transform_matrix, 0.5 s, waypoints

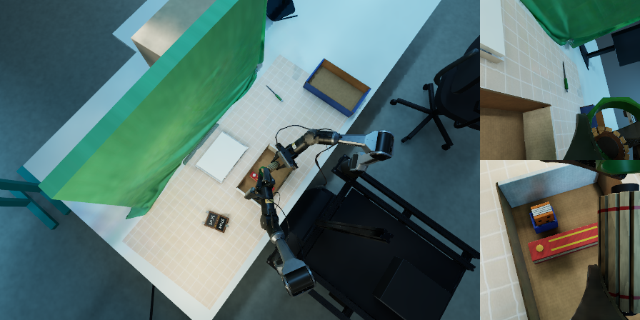R 309 -32 156, 18 67 -72, 96 -28 -2, 36. L 332 46 194, 67 -70 -24, -11 -42 90, 46. Camera 319 238 1218, 13 -16 -98, -78 -63 0
right matrix: 0.217 0.959 0.181 0.309 0.685 -0.281 0.672 -0.032 0.695 -0.021 -0.718 0.156; gripper: 0.036
left matrix: 0.736 -0.115 0.667 0.332 0.572 -0.420 -0.704 0.046 0.361 0.900 -0.244 0.194; gripper: 0.046

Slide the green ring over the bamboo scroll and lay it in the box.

right matrix: 0.218 0.959 0.181 0.309 0.685 -0.282 0.672 -0.032 0.695 -0.022 -0.718 0.156; gripper: 0.000
left matrix: 0.703 -0.112 0.702 0.329 0.592 -0.456 -0.665 0.029 0.395 0.883 -0.255 0.186; gripper: 0.001
